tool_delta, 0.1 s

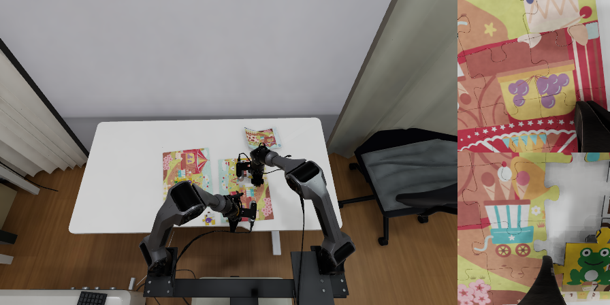R 99 1110 500, -1 100 0, -2 0 100, 58. L 14 1128 321, 17 98 11, -12 13 -98, 0. Camera 1144, -2 87 50, 100 2 0

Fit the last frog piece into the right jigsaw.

R506498499499500498498 L492507511497497501500
